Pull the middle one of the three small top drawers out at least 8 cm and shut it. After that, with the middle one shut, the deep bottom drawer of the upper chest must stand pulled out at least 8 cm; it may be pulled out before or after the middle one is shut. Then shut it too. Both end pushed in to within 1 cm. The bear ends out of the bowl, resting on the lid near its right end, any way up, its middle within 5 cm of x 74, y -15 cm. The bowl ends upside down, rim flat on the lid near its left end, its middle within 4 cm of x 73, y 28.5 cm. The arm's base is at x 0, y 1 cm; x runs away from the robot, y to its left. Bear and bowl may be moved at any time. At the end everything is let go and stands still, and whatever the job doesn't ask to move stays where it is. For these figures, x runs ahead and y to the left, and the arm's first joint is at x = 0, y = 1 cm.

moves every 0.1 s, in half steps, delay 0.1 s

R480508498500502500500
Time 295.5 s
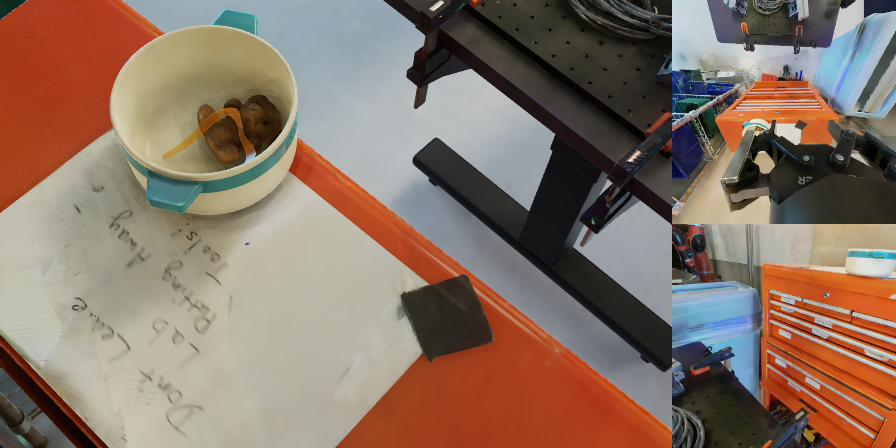C562 R545582351485598487572502431088e623519459

R459518494502506499500
R437526489502508499492
R432528485502508496492
R437524489500506497494
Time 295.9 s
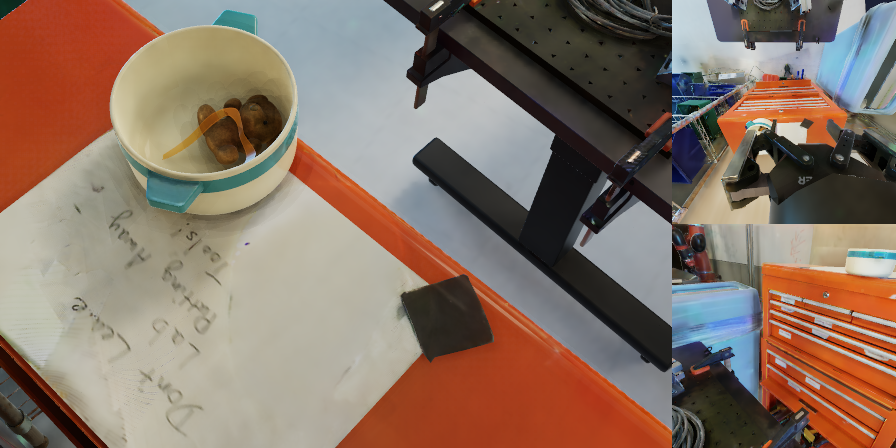C562 R536586350486598489569501428083e619519454

R438522490502506499495
R437524489502508499495
R436526487503508498500
R430526486502508499494
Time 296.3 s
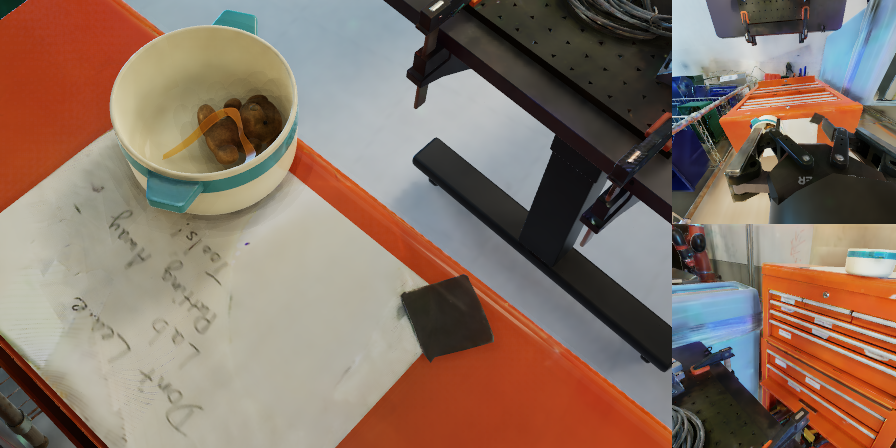C562 R523592348488599491565501424074e610519447

R433524487502506499494
R436524490502508499500
R434526488502508496495
R432526488502508496495
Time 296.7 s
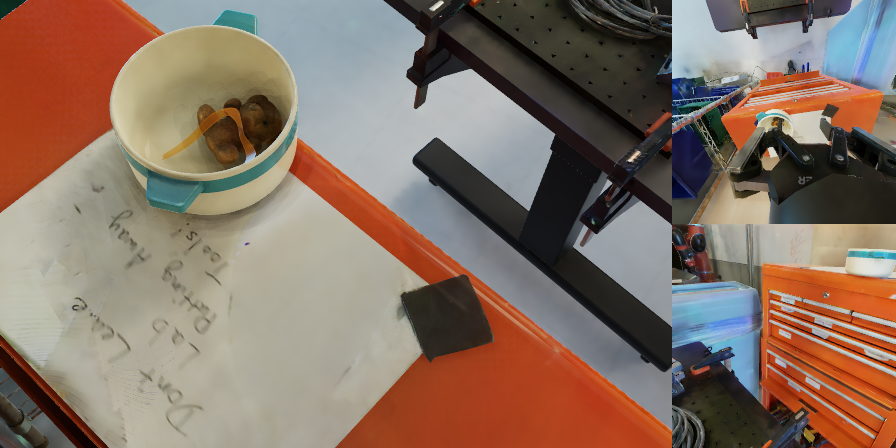C562 R510598346489599492560501420068e600522439

R434526488503508498500
R437524489502508499494
R437524489502508499494
R434524488502506496500
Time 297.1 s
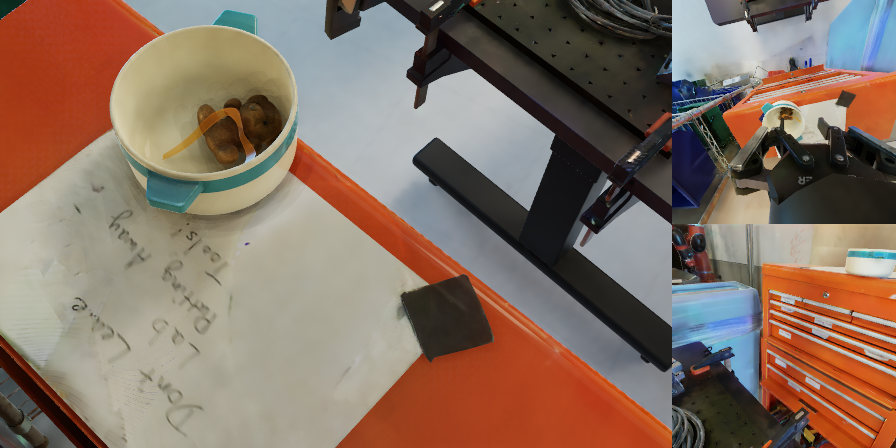C562 R497604344490599494555500417059e590526432

R441528490502506496500
R456526489
R468520492500504500500
R475516494
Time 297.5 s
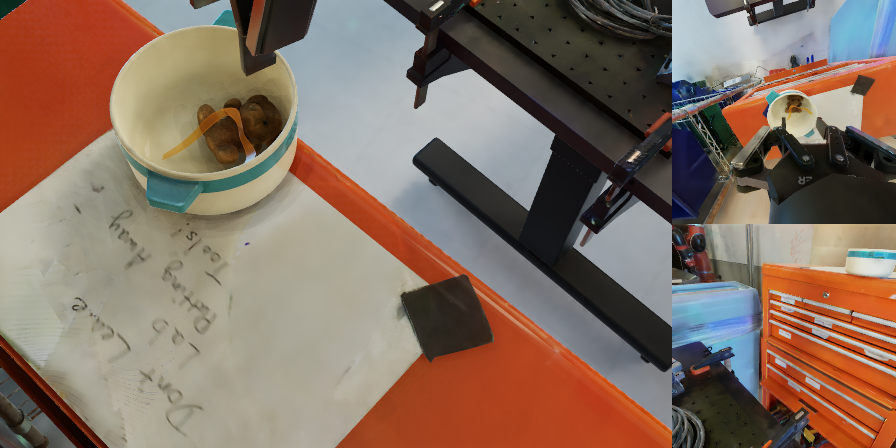C562 R486610343492600495552500415057e581532426

R476514496502504499500
R485510497
R490508497500500500495
R496508498500500500495
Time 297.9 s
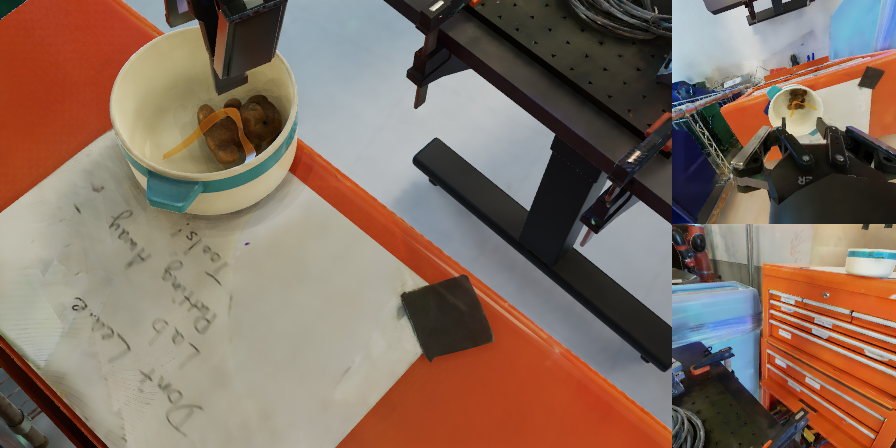C562 R482613342493600496550500414056e578535424

R497512500
R494514499
R493514498
R494512499
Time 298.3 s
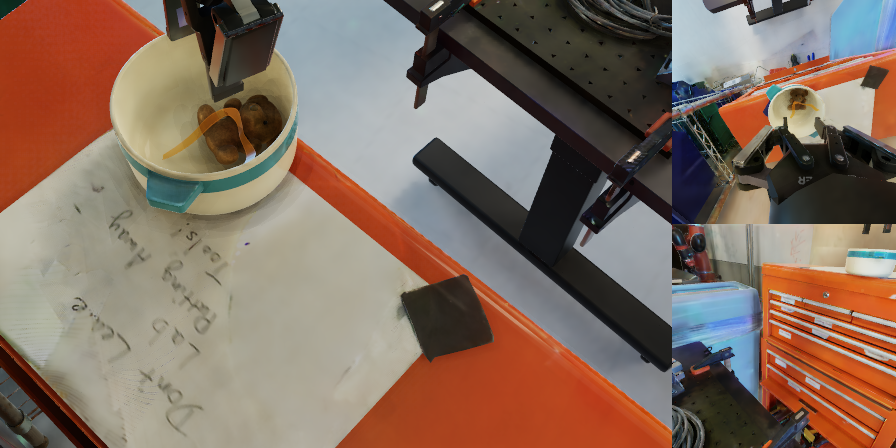C562 R481616342493600496550500414052e577535423

R497506500
hold
hold
hold
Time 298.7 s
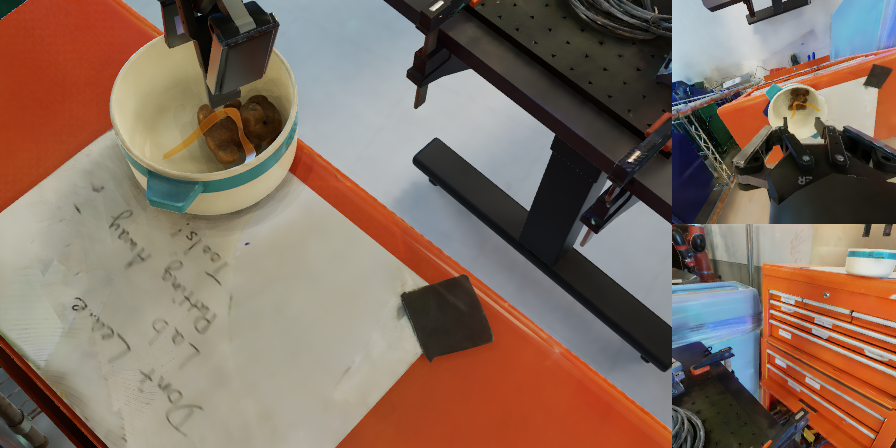C562 R481617342493600496550500414052e576536423

R500520500505500493500
R502542499509500485500
R498558494507500487500
R494550492
R502534499
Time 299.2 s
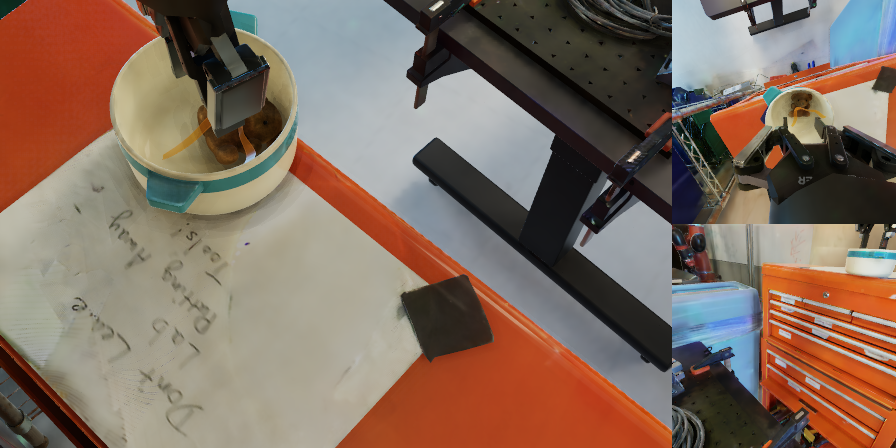C562 R481626342500600501550501414052e572541420

R503514500
R503516500
R502518499
R502522499
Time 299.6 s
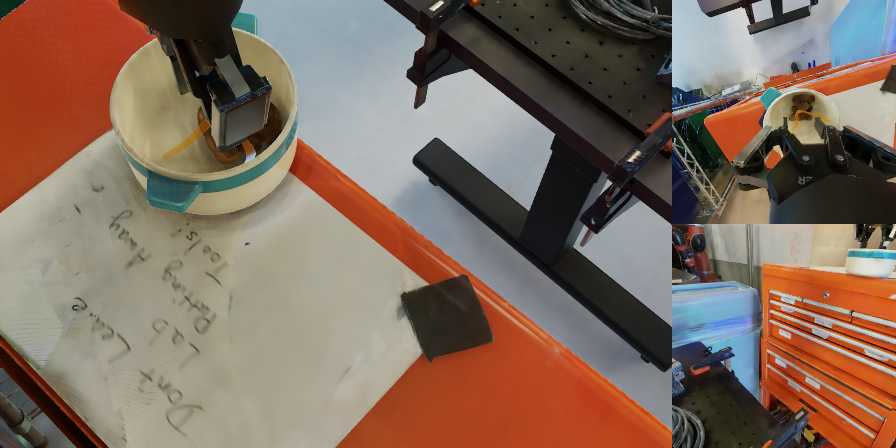C562 R481630342500600501550501414052e571541419

R499518498
R499514498
R499514498
R500516497
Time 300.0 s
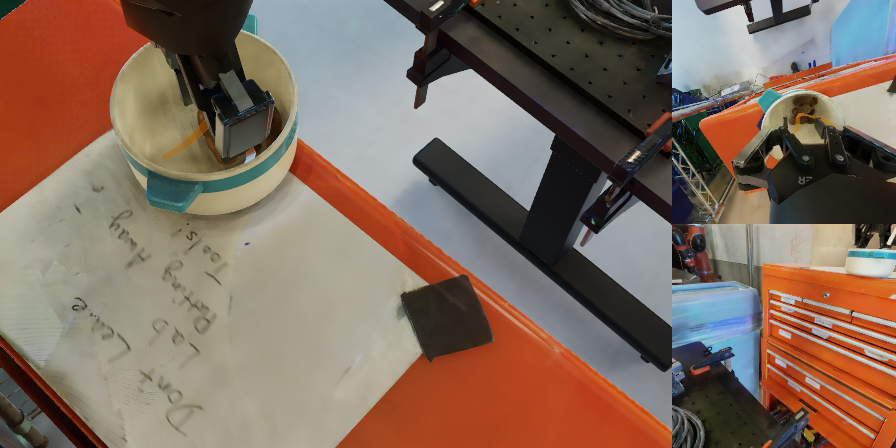C562 R481633342500600501550501414052e571542419

R500516497
R500510497
R500504497
R500500497500500500460
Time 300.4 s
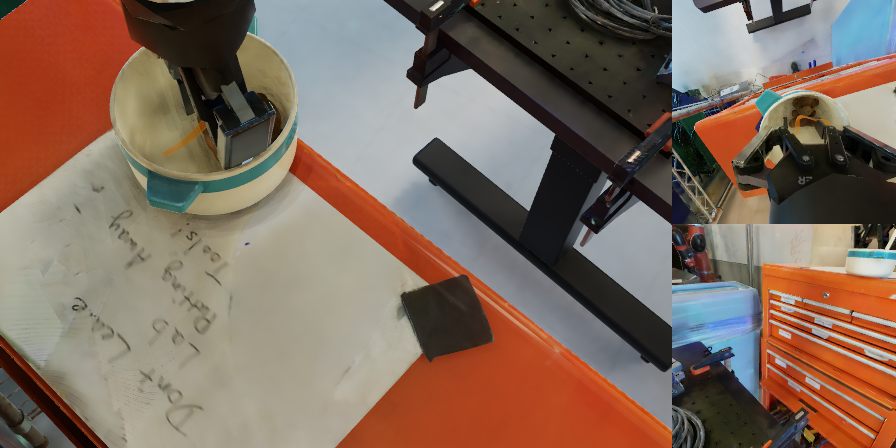C562 R481635342500600500550501414052e571542419

R500500497500500500460
R502500499500500500460
R500500500500500500460
R500500500500500500460
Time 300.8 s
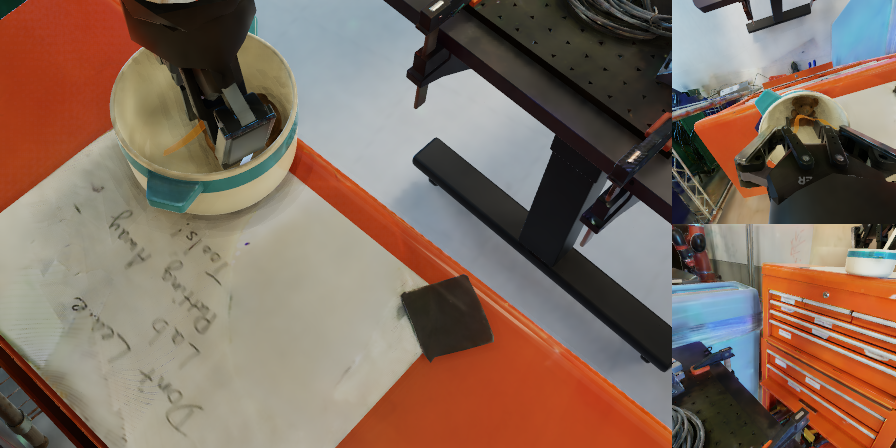C562 R481635342500600500550501414043e571542419

R500500500500500500460
R500500500500500500460
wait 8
R500476500
R500452500
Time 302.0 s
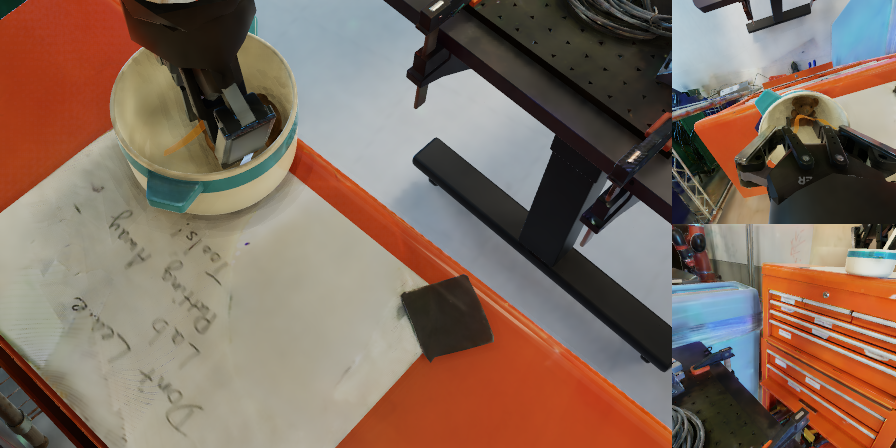C562 R481635342499600500550501414043e571542419

R501412502
R502394503
R486410511
R468438518
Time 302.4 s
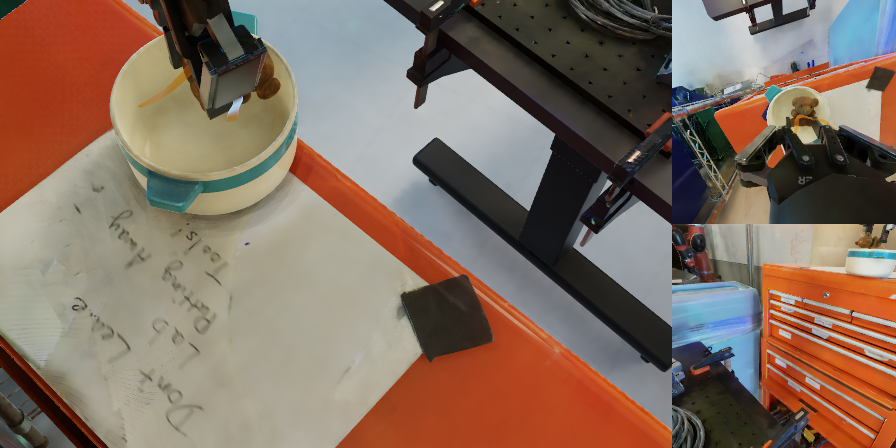C562 R481618342499600500550501414043e572540420

R446480528498500501490
R435498531
R438504534497500502490
R436500533
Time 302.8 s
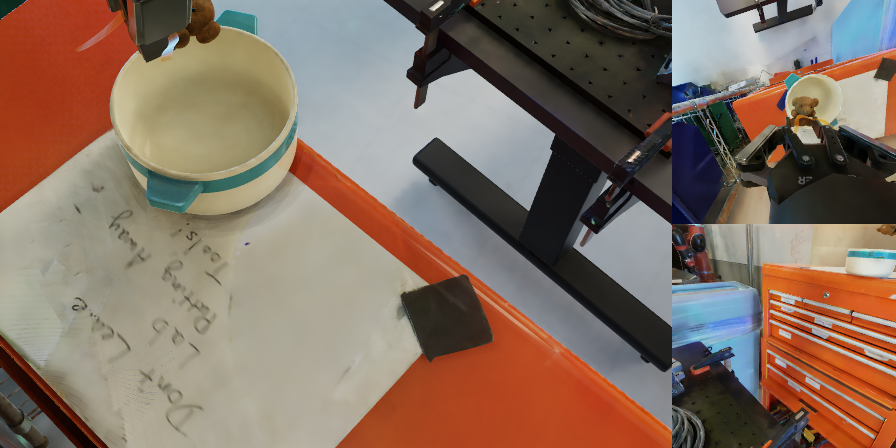C562 R470613348498600500550501413043e568543421

R438500531498500504490
R438502531
R459504520
R462514520498498501490
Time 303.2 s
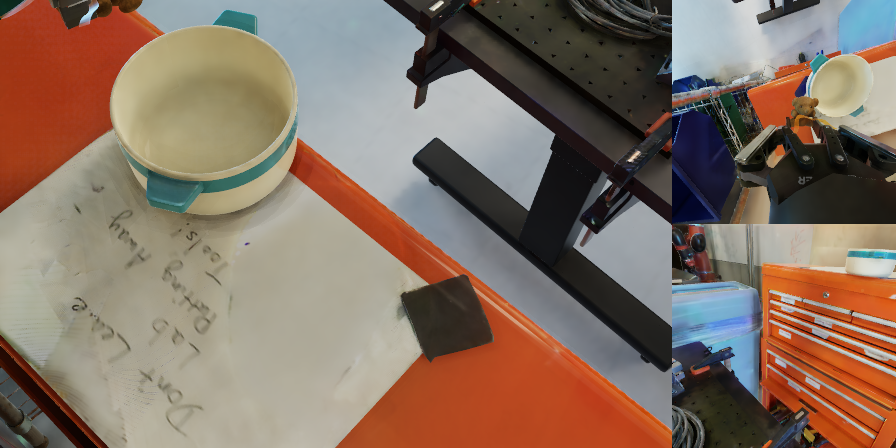C562 R457613355496600498550501413043e562548421

R456524522
R453526525
R470544514500500497490
R492552499503500495490
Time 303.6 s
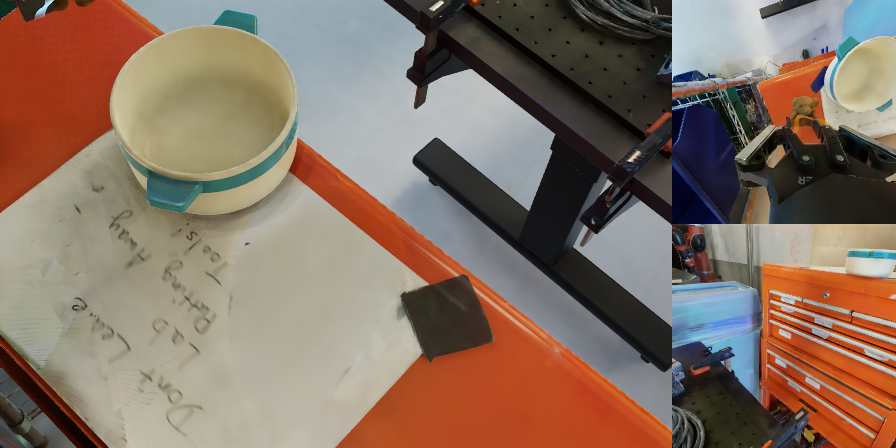C562 R449619360495600498550501413043e557554422

R498558497
R493530501
R495520504502500499490
R502520503
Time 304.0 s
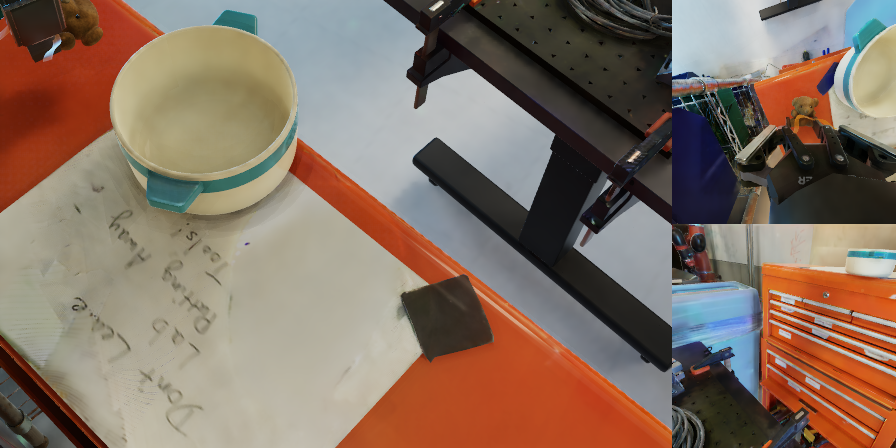C562 R448628359498600499550501413043e554558420

R501532502502500496490
R497528500
R499516498
R499506498
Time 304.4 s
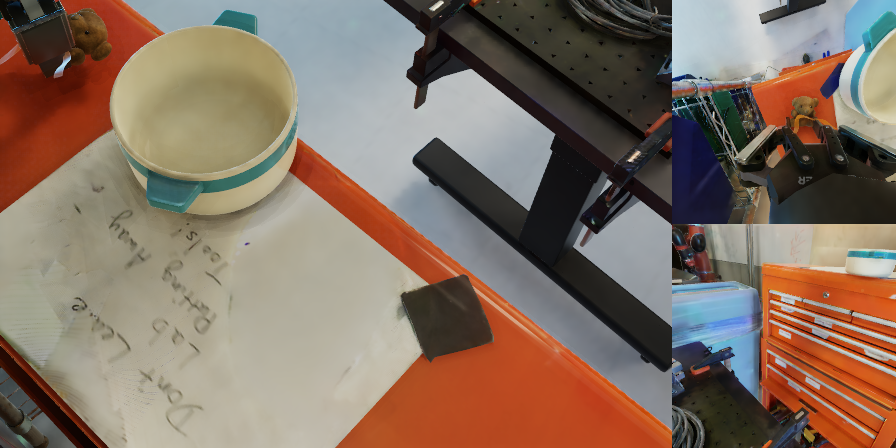C562 R448633360500600500550501413043e553560420

R500510500
R500514500
R500516500
R500516500
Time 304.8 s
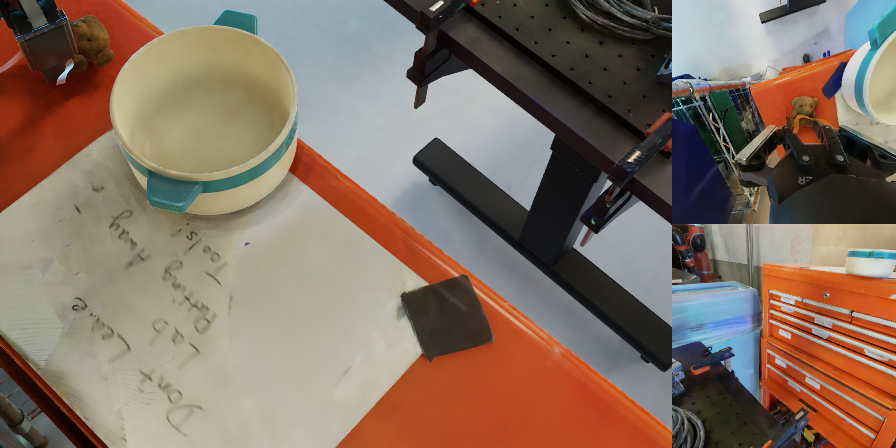C562 R448635360500600500550501413043e553560420

R499508498
R499504498
hold
R500500500500498500518
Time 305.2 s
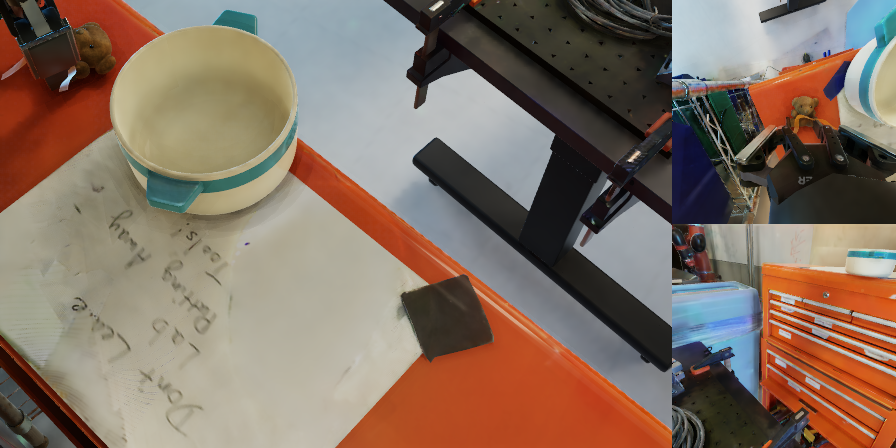C562 R448637360500600500550501413043e553560420

R500500500500498500518
R500500500500500500518
R500500500500500500511
hold
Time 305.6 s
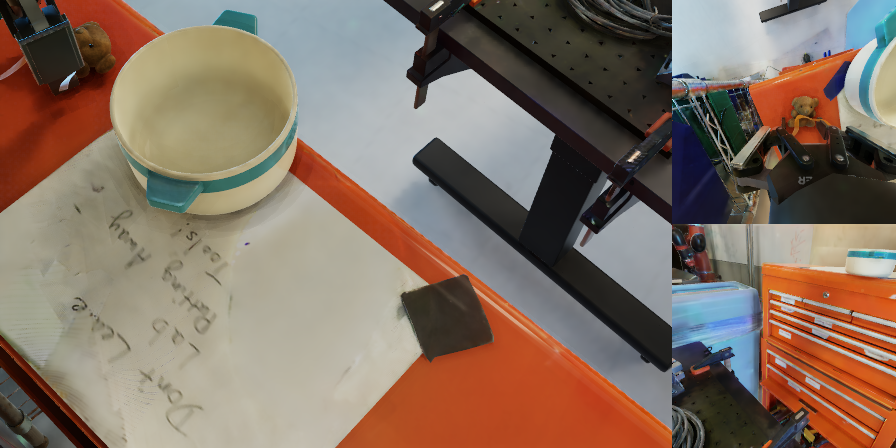C562 R448637360500600500550501413059e553560420

hold
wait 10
R500478500
R500456500498500501500
R504422499497500505500
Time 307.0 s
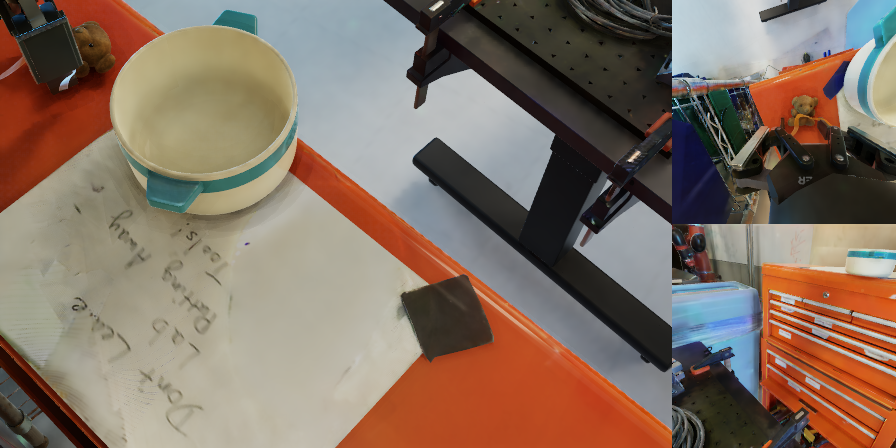C562 R448635359499600500550501414061e554559420

R507404499495498507500
R528416490493488508500
R546440481492480509500
R563478473490474510493
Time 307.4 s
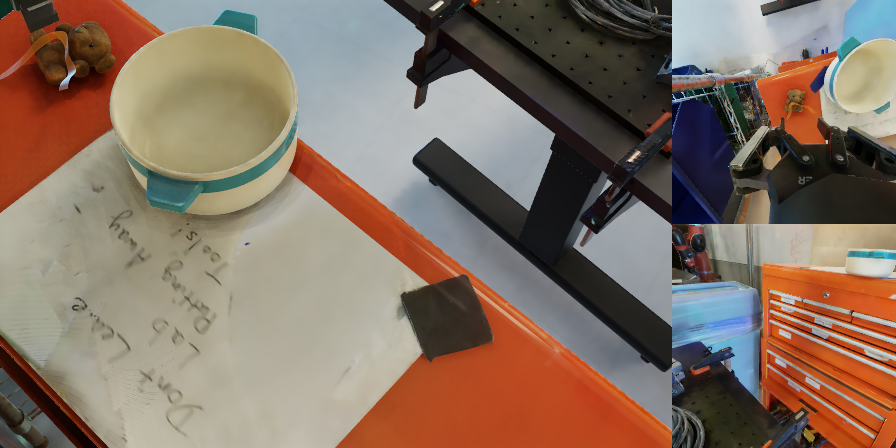C562 R451617358494600495555499417061e559551422

R568494474489470509493
R544504485492482503495
R542504485494482505500
R551502475492474506495
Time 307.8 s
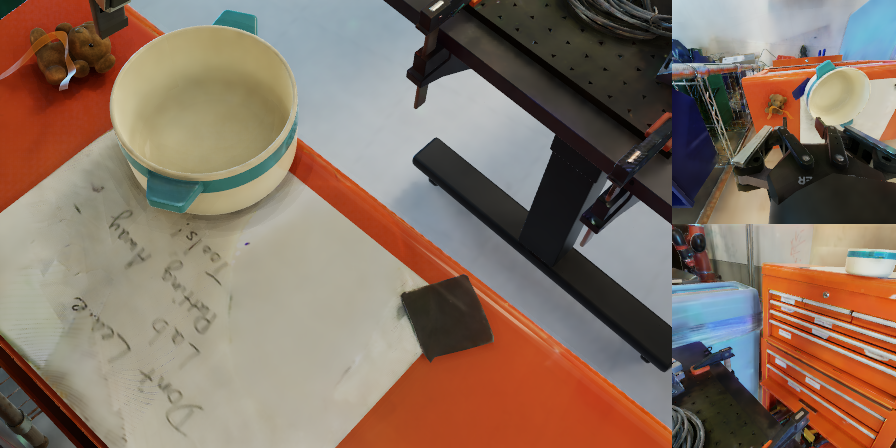C562 R462615353491599488569498428053e569539427

R551502477494480505500
R550500483494480505493
R549502479492474506500
R548504480492480503500
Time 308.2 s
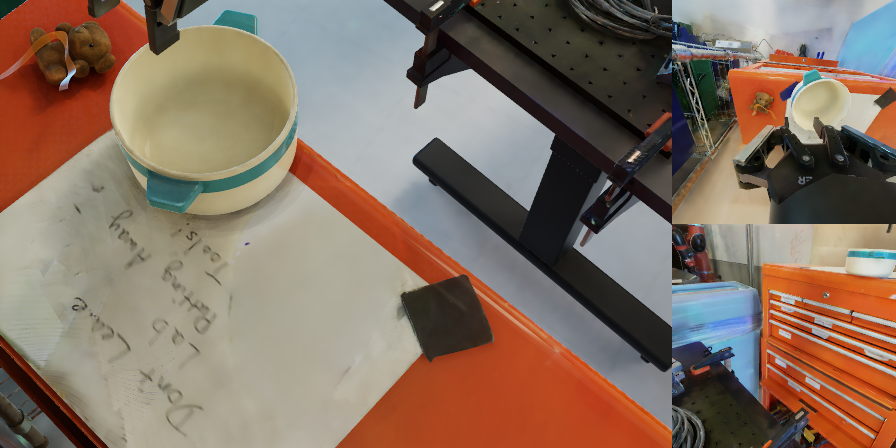C562 R471615348489598482580498441046e575534430

R552502482494480505500
R549500479492474506500
R546504481494480505500
R541502488495484504492
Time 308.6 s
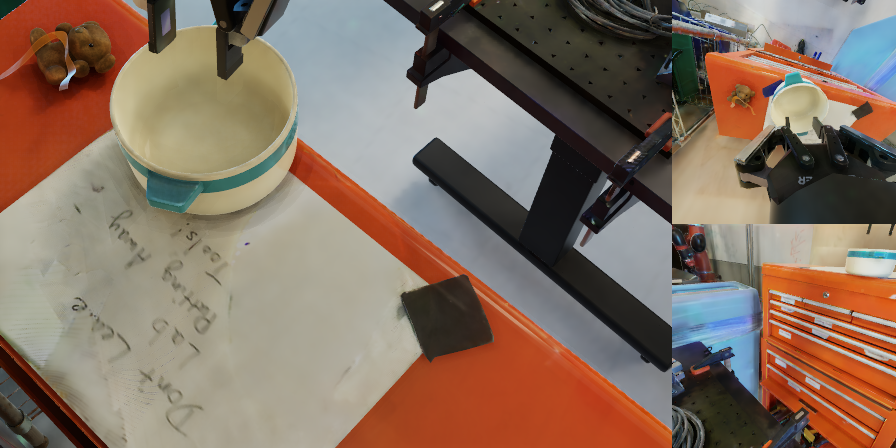C562 R481615343490596475589498455045e581530432

R531500488495484504492
R536502484495486504494
R531500488495488504500
R522500493497490502500
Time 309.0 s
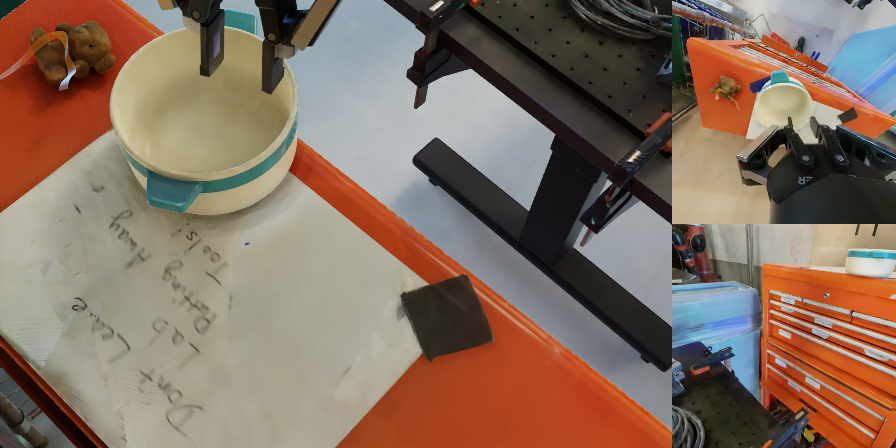C562 R488616339490595471594499465037e585528434

R516502495497492502500
R516502495498494501500
R519498495498494501500
R518498496498494501500
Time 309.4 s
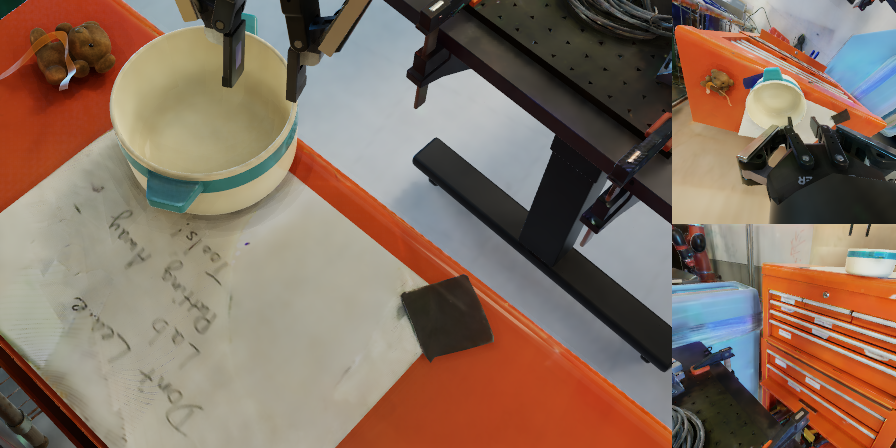C562 R491616338490595469595500470037e586527434

R516500495497494502500
R515502496498494501500
R510502500
R504498502
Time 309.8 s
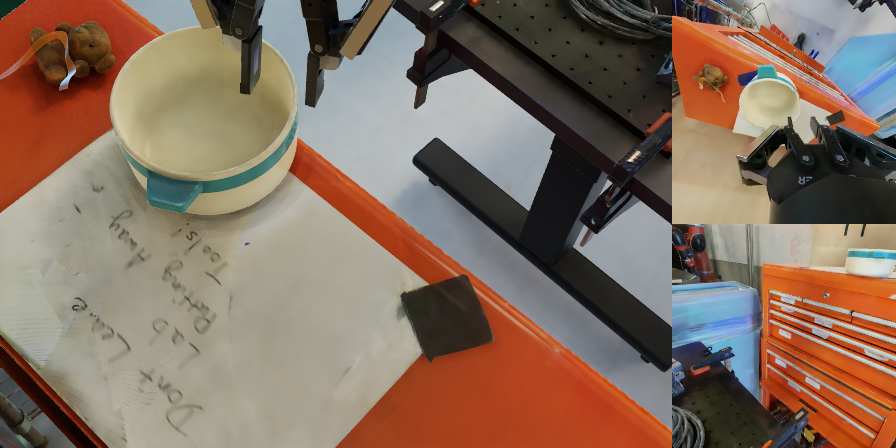C562 R494616337491594467596500474037e588526435

hold
hold
hold
hold
hold
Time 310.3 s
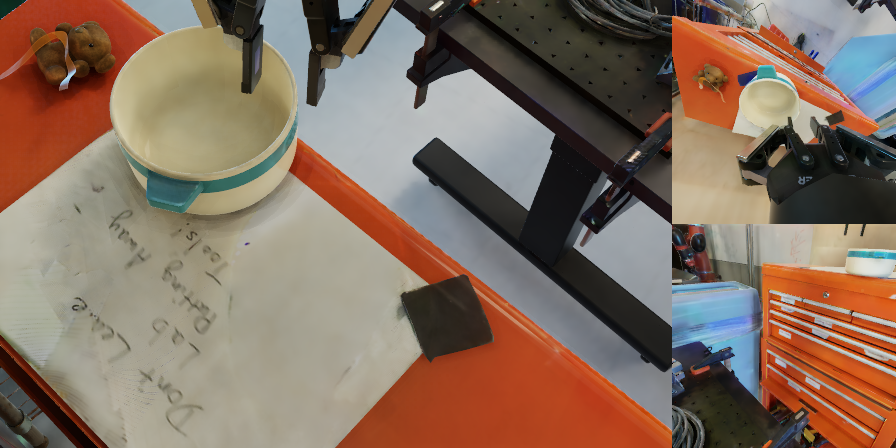C562 R494616337491594467597500474037e588526435

hold
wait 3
R500518500
R500536500
R499532498
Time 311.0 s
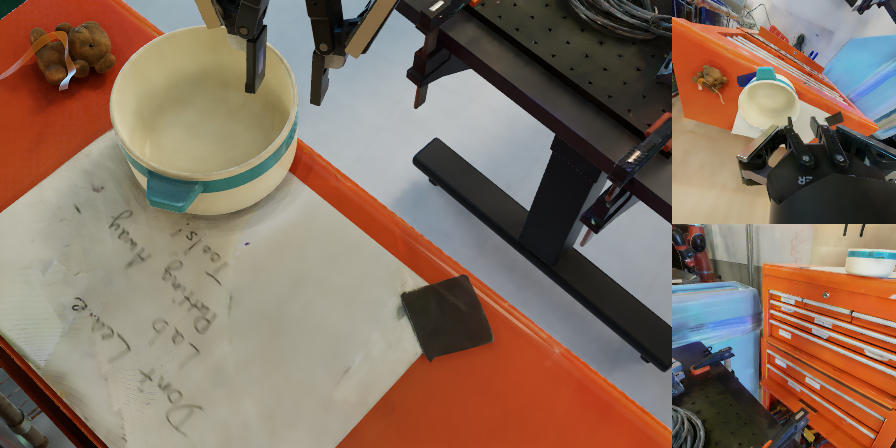C562 R495617337491594468597500474037e588526435

R496524495
R498518497
R499524498
R498524497
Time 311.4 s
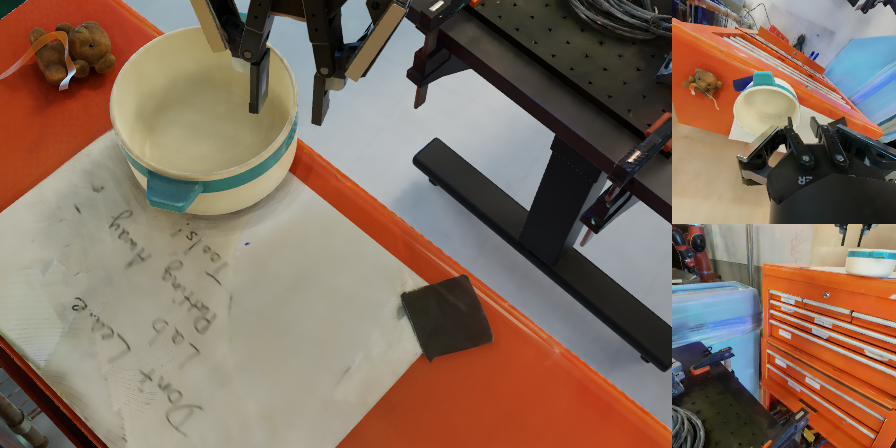C562 R494623338491594468597500474037e586527434

R498516497
R499512498
R499516498
R498518497
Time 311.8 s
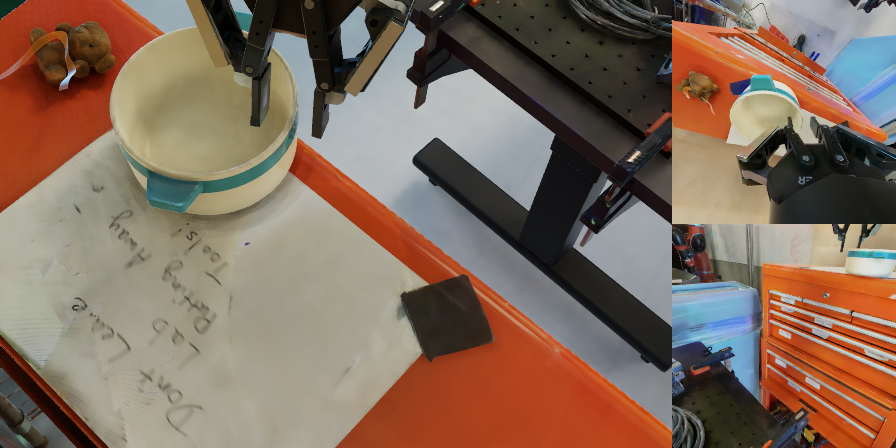C562 R494626338491594468597500474037e585527434

R498514497
R499506496
hold
R500500497498498501464
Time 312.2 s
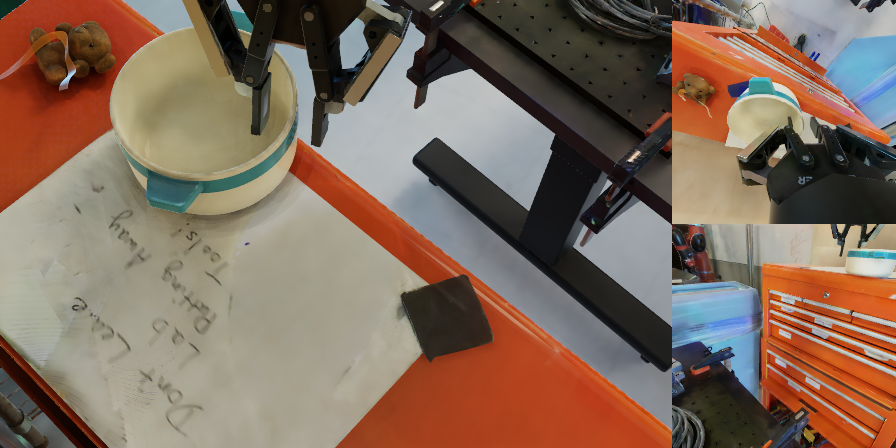C562 R494628338491594468597500474037e585528433

R499500498498498501464
R499500498500500500468
R500500500500500500477
R500500500500500500486
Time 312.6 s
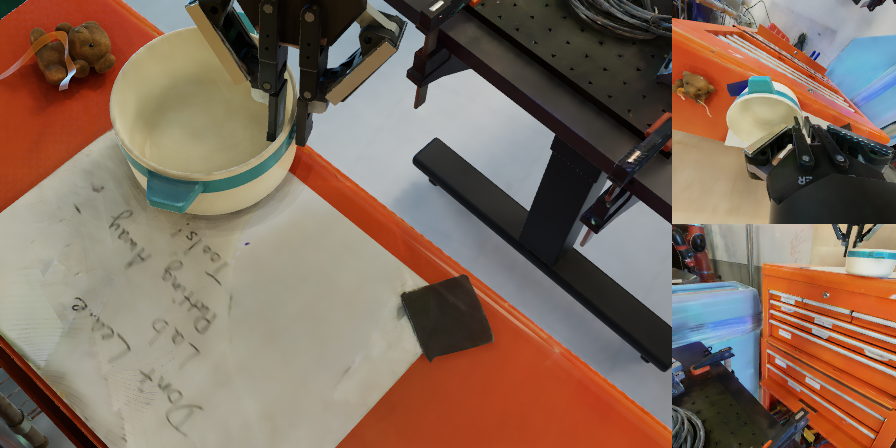C562 R494628337491594467597500475011e585528433

R500500500500500500493
R500500500500500500493
R500500500500500500493
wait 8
R503482490500504500494
R506464482500510500494
R518464458500522500494
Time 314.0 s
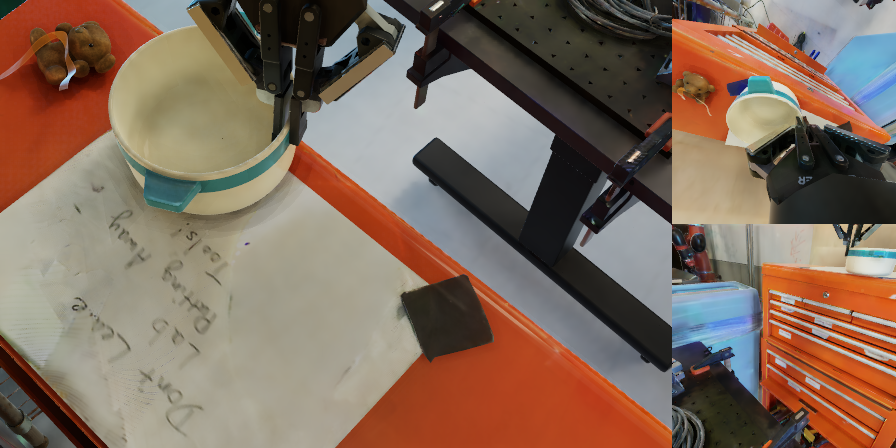C562 R494626336490594467596500472007e585528433

R526480443502530499494
R516500456501520502494
R511500456501522502494
R510496454500530500494
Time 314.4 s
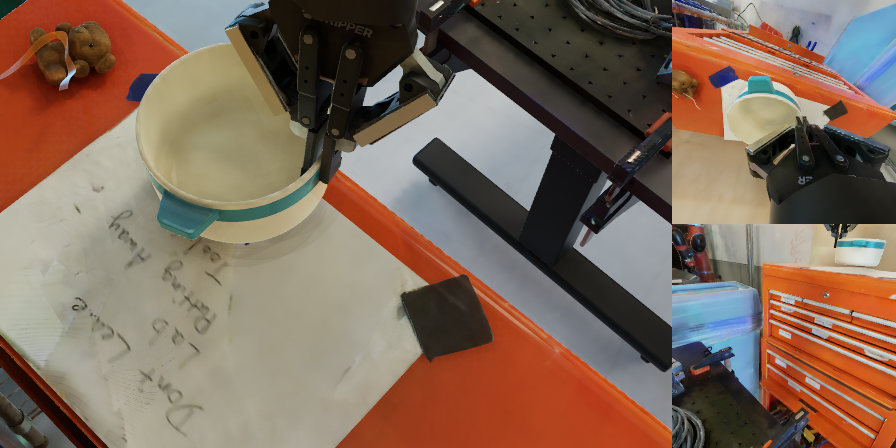C562 R499623327486594469590500457007e587528430

R518496452501522502494
R520498448501522502494
R508498453501532502494
R511498456501522502494
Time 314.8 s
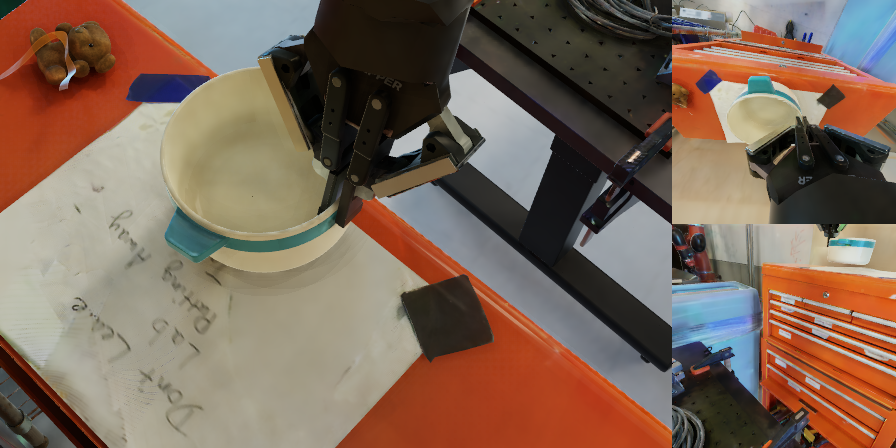C562 R503622318480594472580500440007e587529426

R519500449501522502494
R510498454500532500494
R510498458501522502494
R519504449501522502494
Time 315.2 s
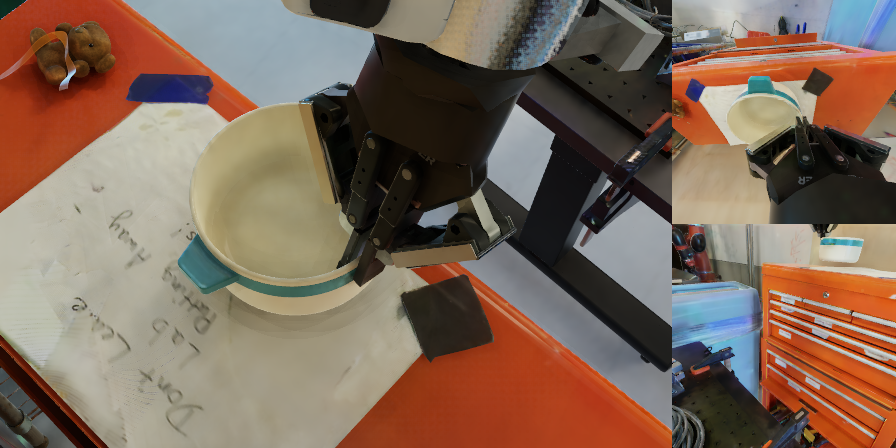C562 R507622307475594477568500427007e587532420

R505502455500534500494
R518504432501538502494
R522506431501532502494
R504500461501522502494
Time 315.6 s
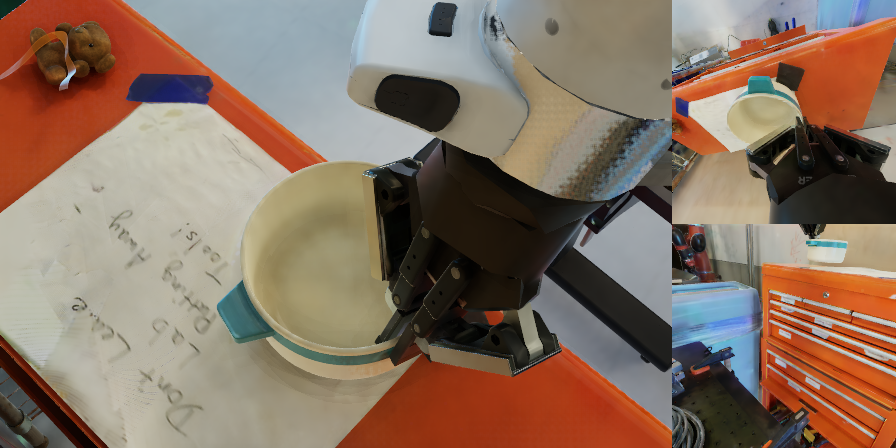C562 R512623296471594483550500413007e587537411

R500502474500518500494
R504506476500518500494
R510512471501514502494
R506510475501512502494
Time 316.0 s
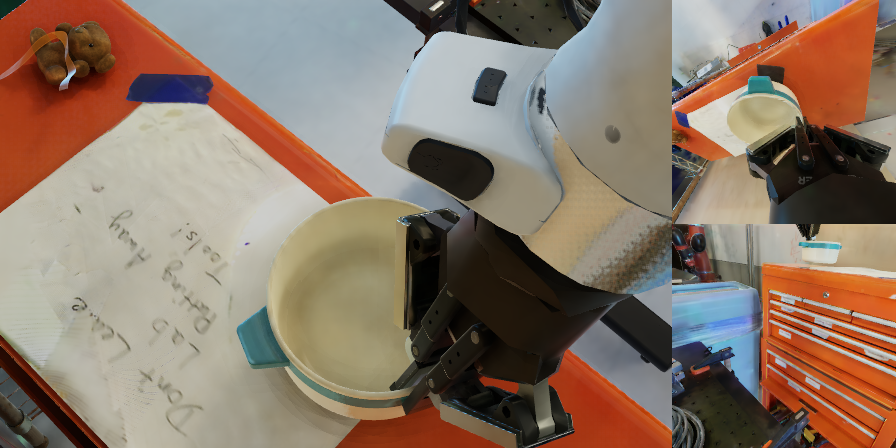C562 R513624290469594487538500407007e587542405

R498504484500510500494
R497506492500506500494
R499510493
R499514496501504502494
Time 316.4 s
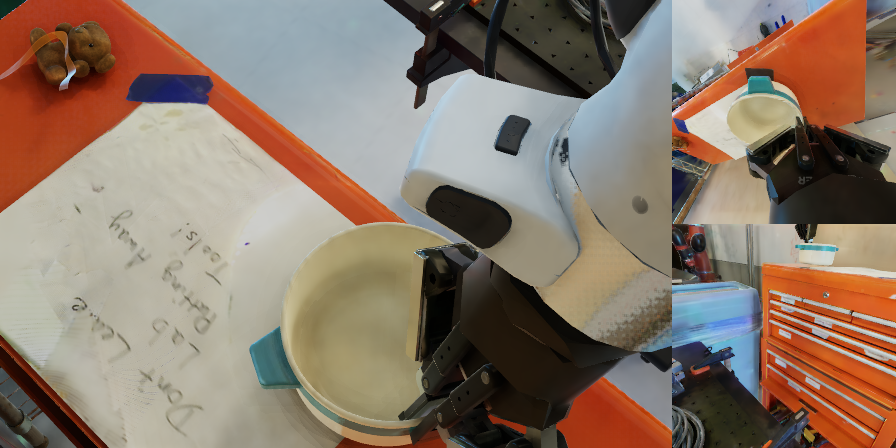C562 R514626287468594489533500406007e587545401

R499514493
R498512494
R498504497
R496500501
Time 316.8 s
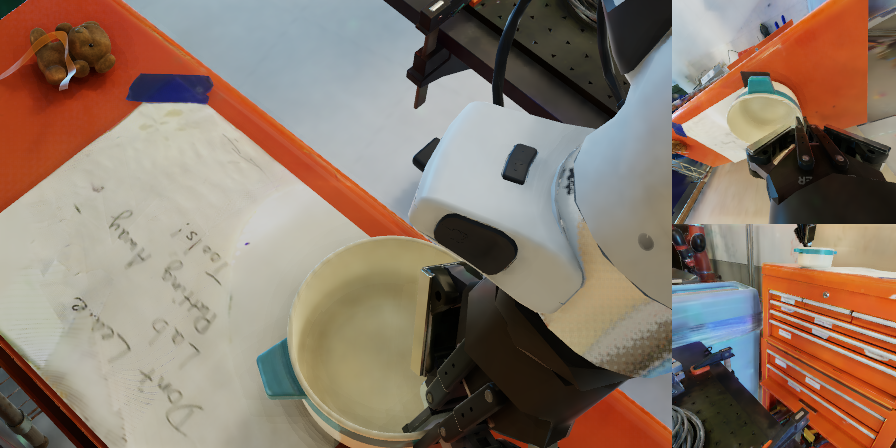C562 R514628286467594490531501405007e587547400

R497500500500502500526
R499500498500502500526
R499500498500500500523
R499502498500500500515
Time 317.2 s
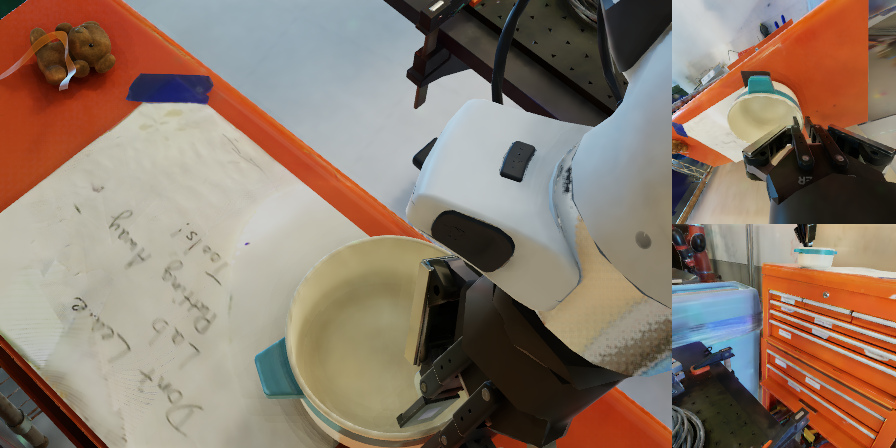C562 R514628286467594490531501405022e587547400

R497502500500500500506
hold
hold
hold
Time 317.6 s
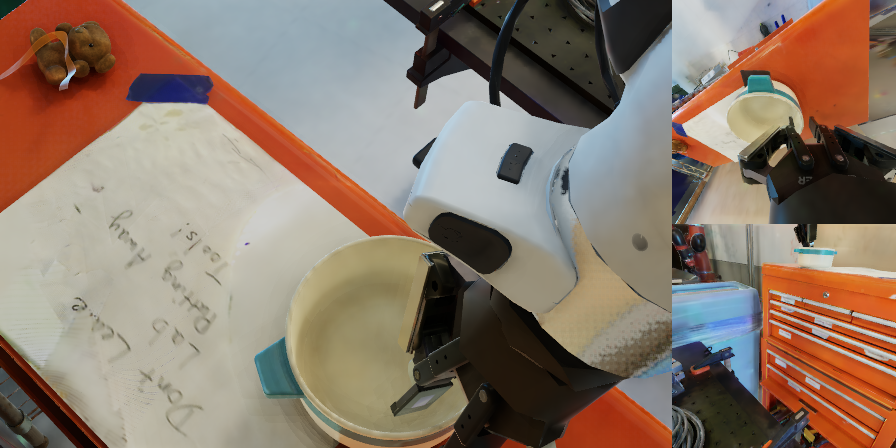C562 R514628286467594490531501405032e588546400

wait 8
R500476500496500508500
R500452500494500518500
R511446514491502530500
R520458522489502534500
R526486530489500537506
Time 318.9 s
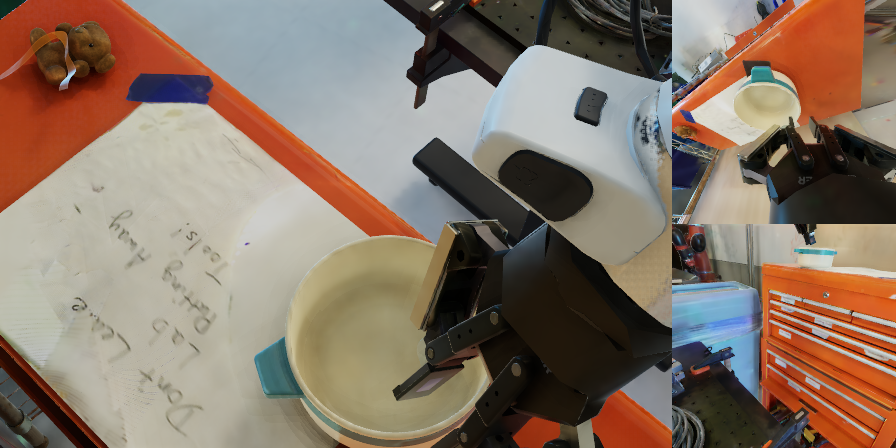C562 R515618286451586484531500405032e593540405

R523496535489500537506
R524502537487500538509
R529502536487500538500
R527502537487502538507
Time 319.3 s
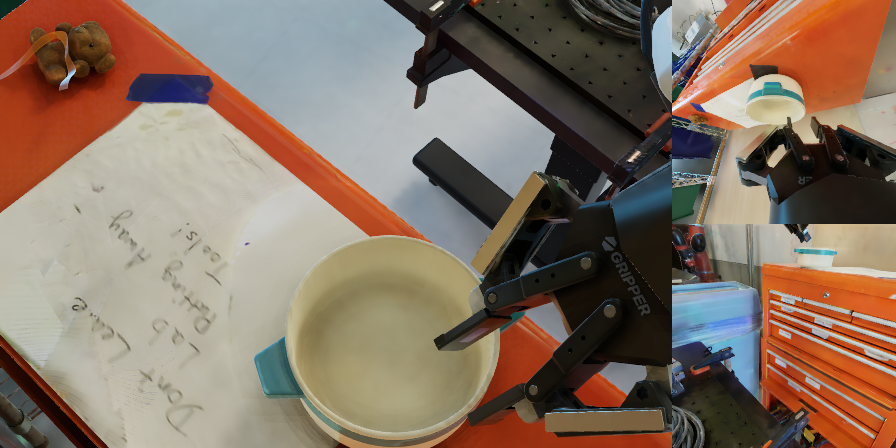C562 R520618293430568478531501405042e602533411

R527500537487502538500
R527500537487500538506
R527500537486500537500
R527498537486500537506
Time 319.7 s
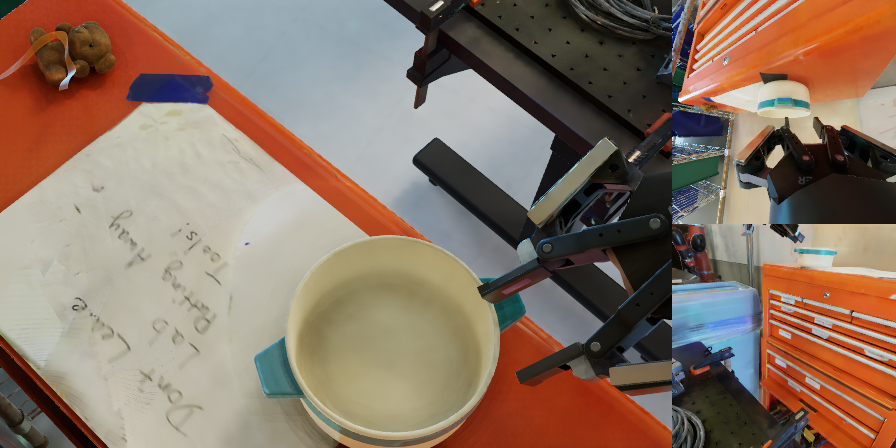C562 R525619298416547473531501405048e608530414

R527498537487502538500
R527502534487502538506
R526508533487500538500
R517518525487500536500
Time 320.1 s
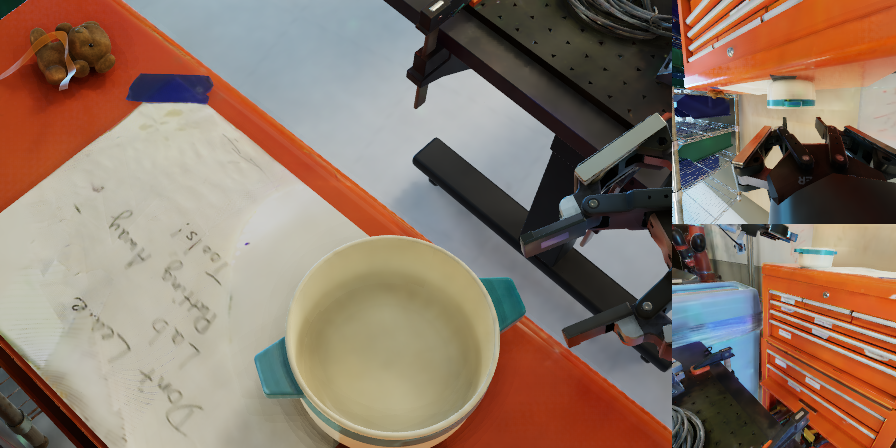C562 R531619304407520470531501405055e613530413

R509522518490500529500
R506520511492500522500
R502508506494500512500
R499506506496502508500
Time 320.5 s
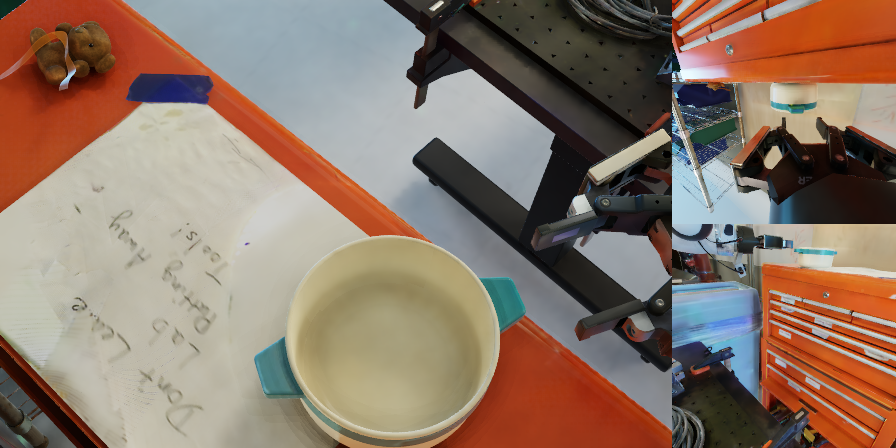C562 R534623307405500469531500405056e617535407

R498508504498502507500
R498514504497502510500
R500516503496500511500
R500510503496500511500
